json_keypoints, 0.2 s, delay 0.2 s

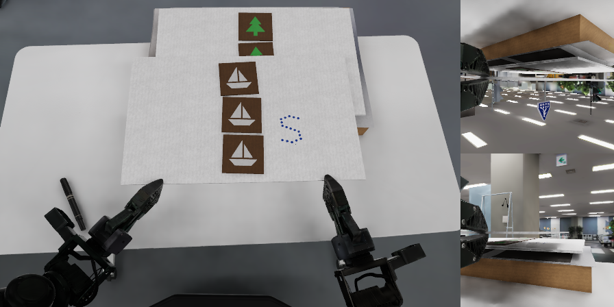R 390 -230 131, 96 27 -1, -1 0 -100, 3. L 375 133 132, 77 -64 -1, 1 -1 100, 3. Camera 168 -16 867, 36 0 -93, 1 -100 1
{"right": {"points": [274.2, -262.2, 131.5, 389.8, -230.0, 142.2, 389.7, -230.1, 119.3]}, "left": {"points": [282.2, 209.4, 133.6, 375.0, 133.1, 143.3, 374.7, 133.2, 120.4]}}

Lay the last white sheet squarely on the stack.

{"right": {"points": [327.0, -273.8, 135.5, 442.6, -241.7, 145.5, 442.6, -241.7, 125.5]}, "left": {"points": [335.8, 198.6, 134.6, 427.9, 121.5, 144.0, 427.8, 121.5, 124.0]}}
